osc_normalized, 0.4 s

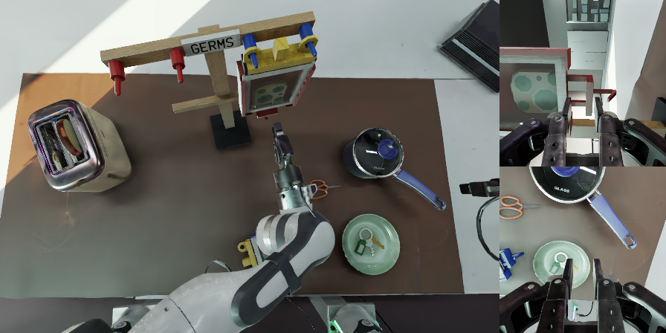R 491 -481 324, 0 0 -100, 8 -100 0, 23. L 662 -83 200, 97 22 3, 3 0 -100, 30. Camera 470 4 763, 15 -2 -99, 0 -100 2

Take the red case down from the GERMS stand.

[0.000, 0.000, 0.000, 0.000, 0.000, 0.000, 0.47, 0.001, -0.004, 0.001, -0.010, 0.007, -0.001, 0.33]
